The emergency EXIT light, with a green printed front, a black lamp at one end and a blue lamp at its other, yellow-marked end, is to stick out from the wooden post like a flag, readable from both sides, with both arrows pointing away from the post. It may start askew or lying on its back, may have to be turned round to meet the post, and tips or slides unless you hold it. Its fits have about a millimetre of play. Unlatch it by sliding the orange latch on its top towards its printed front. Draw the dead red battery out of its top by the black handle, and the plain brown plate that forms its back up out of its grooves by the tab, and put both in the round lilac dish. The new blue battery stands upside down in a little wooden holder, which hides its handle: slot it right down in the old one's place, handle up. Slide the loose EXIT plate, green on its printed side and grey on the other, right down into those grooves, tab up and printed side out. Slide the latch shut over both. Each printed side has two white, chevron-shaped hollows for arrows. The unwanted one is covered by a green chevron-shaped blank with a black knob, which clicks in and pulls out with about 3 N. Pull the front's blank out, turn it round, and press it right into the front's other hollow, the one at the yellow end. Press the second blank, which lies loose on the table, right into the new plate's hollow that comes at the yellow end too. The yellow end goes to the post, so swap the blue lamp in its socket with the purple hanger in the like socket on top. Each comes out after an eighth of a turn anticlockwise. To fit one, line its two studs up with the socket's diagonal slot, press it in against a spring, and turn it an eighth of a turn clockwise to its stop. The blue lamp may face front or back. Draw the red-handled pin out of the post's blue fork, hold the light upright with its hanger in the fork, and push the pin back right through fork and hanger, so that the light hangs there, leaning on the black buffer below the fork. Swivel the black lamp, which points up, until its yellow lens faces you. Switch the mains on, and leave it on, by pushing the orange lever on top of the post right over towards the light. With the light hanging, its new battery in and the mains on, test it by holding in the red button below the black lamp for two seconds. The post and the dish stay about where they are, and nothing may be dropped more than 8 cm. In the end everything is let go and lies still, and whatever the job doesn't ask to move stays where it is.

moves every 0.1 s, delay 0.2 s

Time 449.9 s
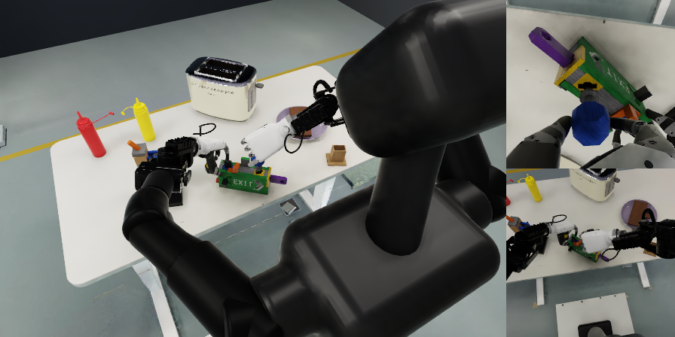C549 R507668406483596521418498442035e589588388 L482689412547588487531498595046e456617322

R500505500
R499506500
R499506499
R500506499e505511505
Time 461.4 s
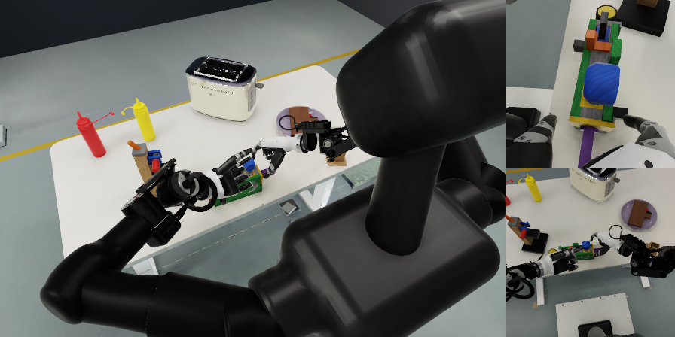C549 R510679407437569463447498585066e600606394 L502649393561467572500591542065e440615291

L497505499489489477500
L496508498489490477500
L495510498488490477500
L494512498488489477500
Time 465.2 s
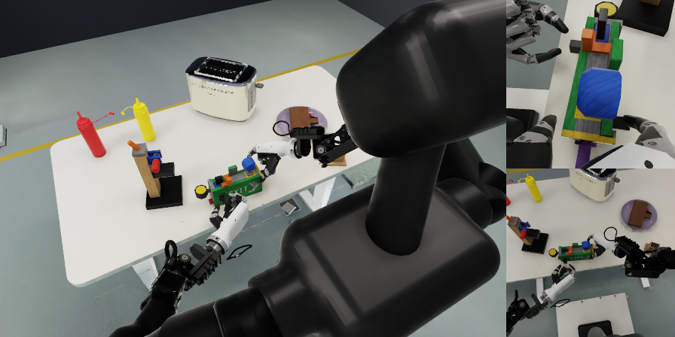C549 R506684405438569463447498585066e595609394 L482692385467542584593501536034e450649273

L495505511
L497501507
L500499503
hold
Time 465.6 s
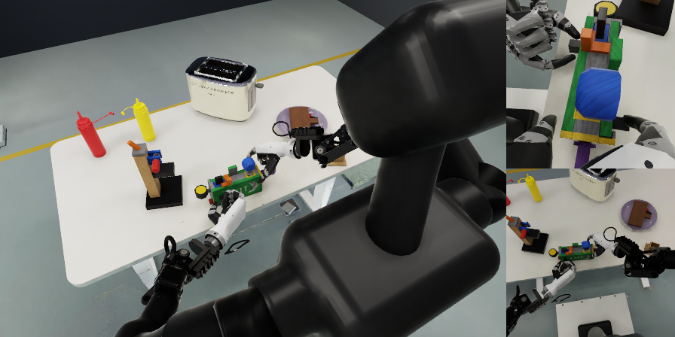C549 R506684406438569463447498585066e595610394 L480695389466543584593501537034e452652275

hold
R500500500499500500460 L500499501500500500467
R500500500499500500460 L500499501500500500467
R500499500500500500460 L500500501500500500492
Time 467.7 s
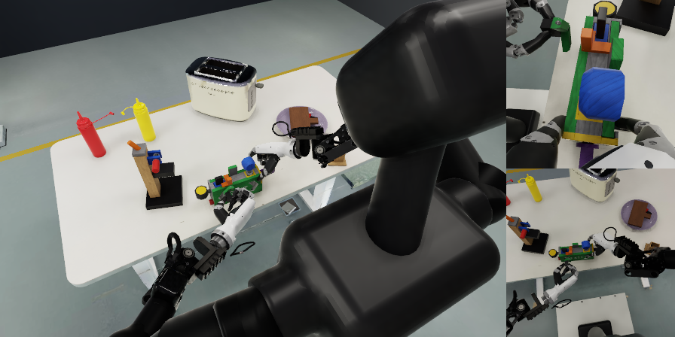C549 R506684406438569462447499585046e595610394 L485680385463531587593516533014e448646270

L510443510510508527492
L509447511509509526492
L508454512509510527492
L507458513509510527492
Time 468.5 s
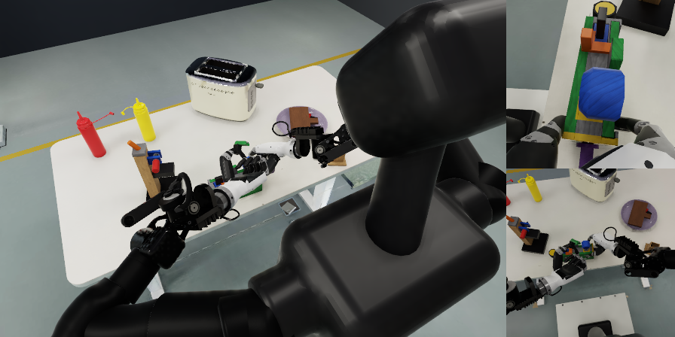C549 R506684406438569462447499585046e595610394 L493640394485483597561576523014e441627283

L502488516506512526492e499469521
L499492517506511526492
L499498517505511526492
L500502516505512525492
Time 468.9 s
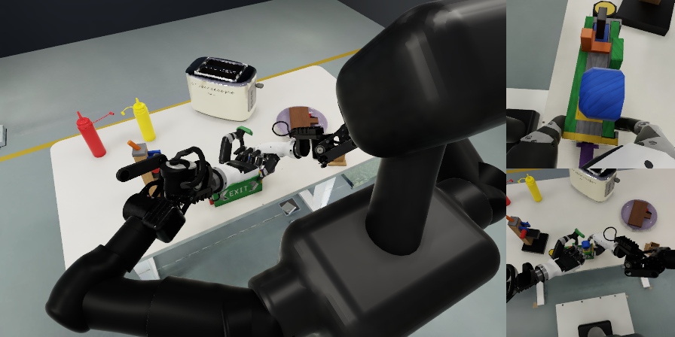C549 R506684406438569462447499585046e595610394 L495635400507473596536590523014e440618291

L498507516504513525492e506470518
L497511515503513525492e508468518
L495514515503514526492
L495518515503514525492
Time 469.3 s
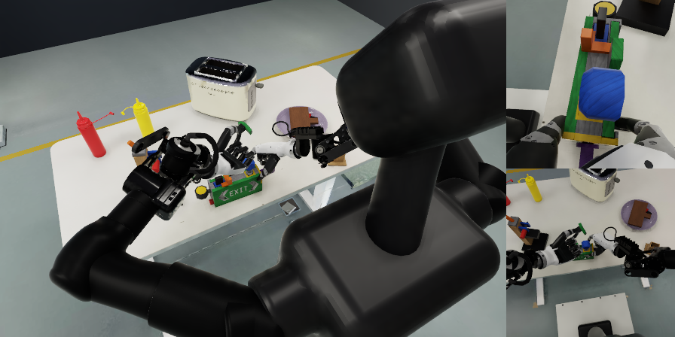C549 R506684406438569462447499585046e595610394 L495638406535475590505597525014e442610299

L494523514502514524492
L494526513502515525492e514484521
L492529513501515525492e516485521
L490530512501515525492
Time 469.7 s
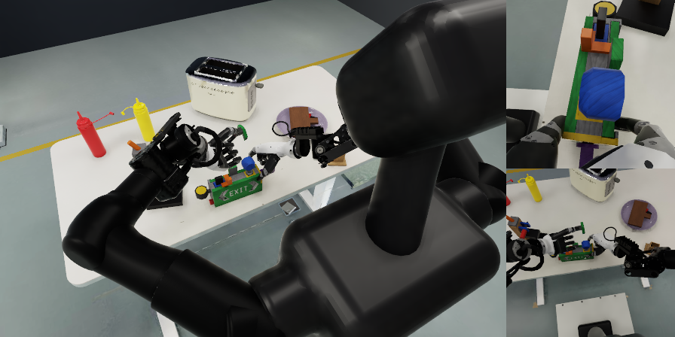C549 R506684406438569462447499585046e595610394 L493648412563492577472590533014e448603308

L489533511501515524492
L489535510500515524492
L489536510500515524492
L489536509500516524492e522499523
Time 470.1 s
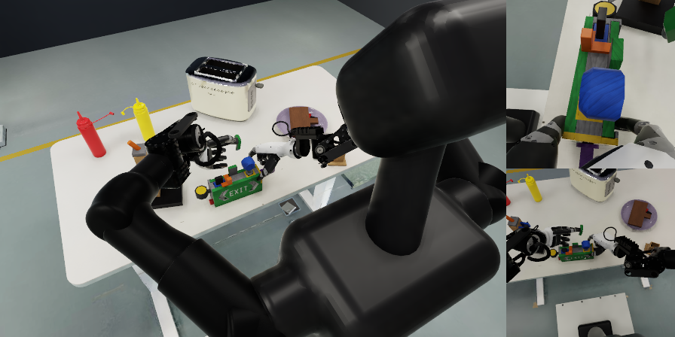C549 R506684406438569462447499585046e595610394 L489663416578517560450575543014e454600317

L488536508499516523492e523501523
L487534508499516524492
L488533507500516524492
L489534505499516524492
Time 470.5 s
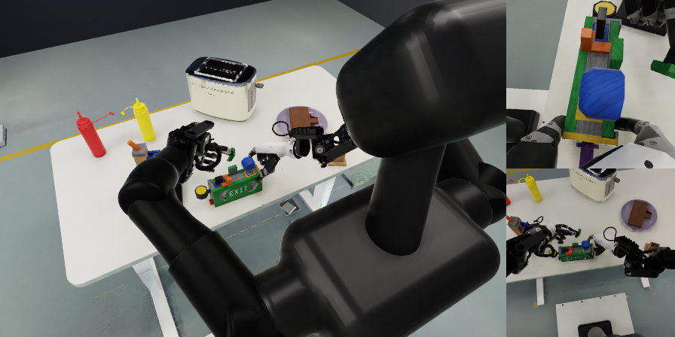C549 R506684406438569462447499585046e595610394 L484678419579546541439555557014e463602326

L490531503499516523492
L492528502499517523492
L495523500500517523492
L498519499500516522492
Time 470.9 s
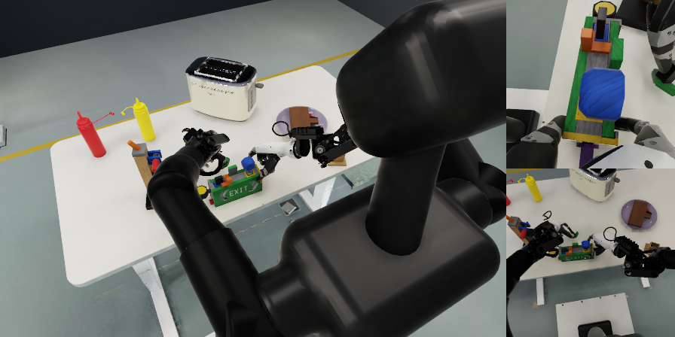C549 R506684406438569462447499585046e595610394 L479690420568569525438536570014e469605332

L500514497500514519492
L503509497500512517492
L502511497500507509492
L502514499500502502492e496514500
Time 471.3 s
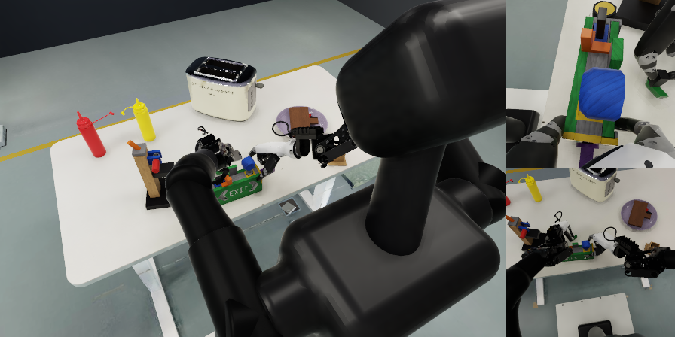C549 R506684406438569462447499585046e595610394 L477698419546588511448516584014e475607335

L499510499e494512498
L500505498
L498501499
hold
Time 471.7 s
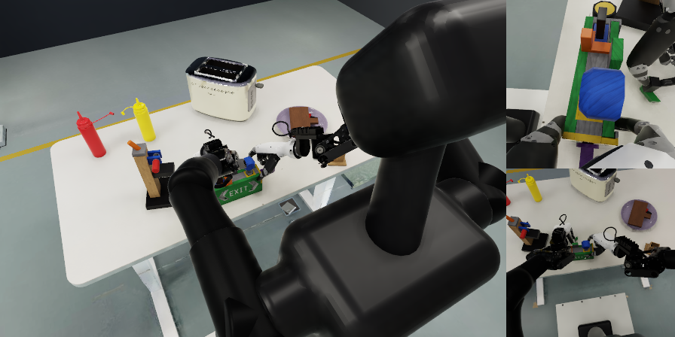C549 R506684406438569462447499585046e595610394 L478701419544589510450515585014e475609336

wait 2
R500500500500500500533 L499501500500500500525
R500500500500500500533 L500501500500500500525
R500500500500500500521 L500500500500500500513
R500501500500500500506 L500500500500500500505
hold
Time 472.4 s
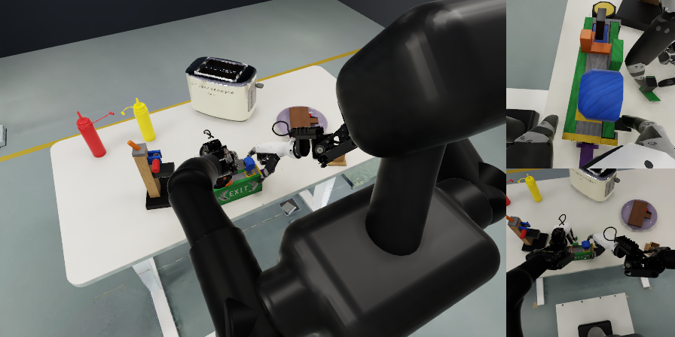C549 R506684406438569462447499585064e595609394 L477701419544589510450515585026e475609336

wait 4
R508492503 L495489499
R515483506 L489477498
R510477507498497503500 L488468493500506504500
R500475505496495506500 L493467486500512506500
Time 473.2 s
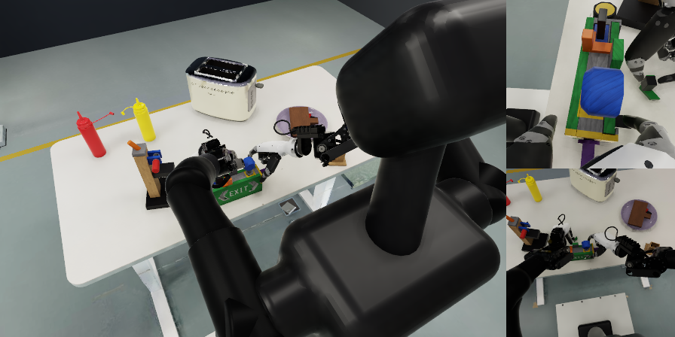C549 R508682406438569462447499585066e597609394 L476699418544589510450516585027e474607334

R488465507492492511500 L493460474500518506500
R479456507489488515500 L491453465501521505500e472455461
R472451510489488518500 L492460464503517499500e468467456
R468450510489489518500 L497471466505513493500
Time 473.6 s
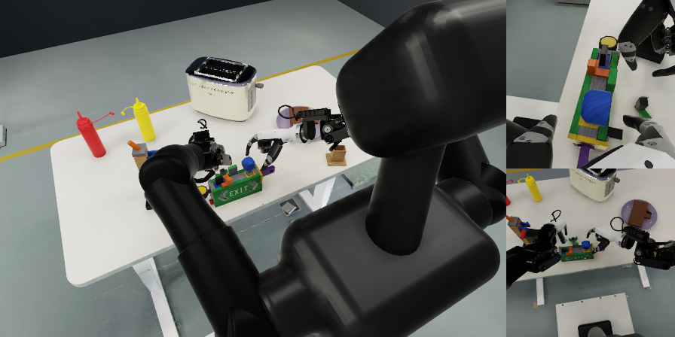C549 R504667408435553446436499577066e601606394 L471682408537593500471512595027e466592325

R465459509490492515500 L501493471508508490500
R463467510492496513500 L503509477510504486500
R468486509495499508500 L507526482508501485500
R474500509498501503500 L506532489508499487500
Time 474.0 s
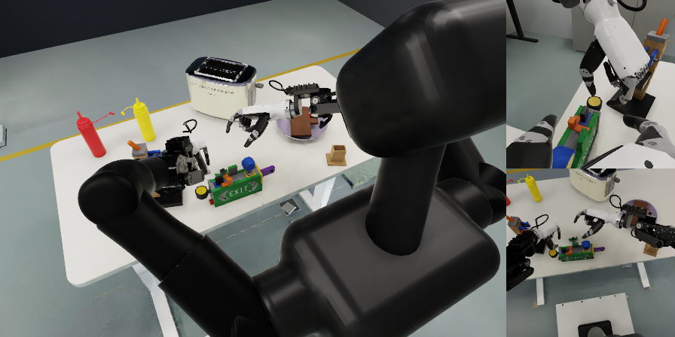C549 R490650413433529432428494569066e594610394 L473676397550586505486503599027e455588311

R482521509500505498500 L505522493504499493500
R485534509502507495500 L501509496
R493552507504509491500e484511496
R499560506505510489500e486512495
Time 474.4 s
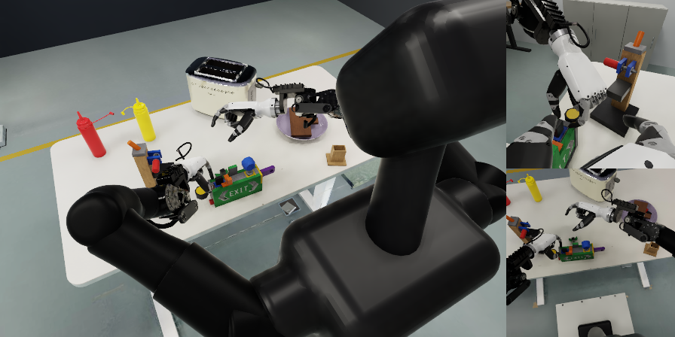C549 R482656417429529436432494573066e585616393 L475684395559580511484497599027e450595309

R504563501505509488500
R506561500505508489500
R507556497504507491500
R508550498503507492500
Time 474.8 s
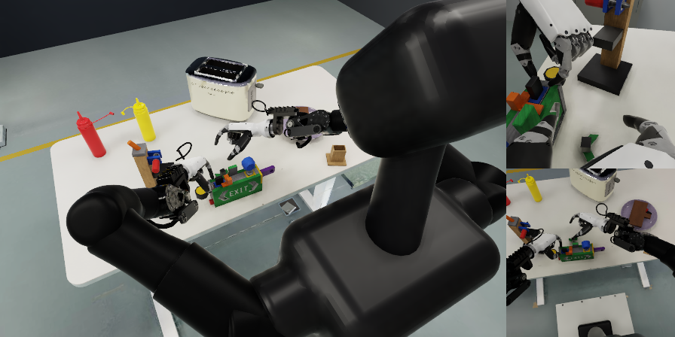C549 R482677420426544449442497581066e580621391 L475684394559580511484497599027e450595309

R505529498501504495500
R501509498
hold
hold
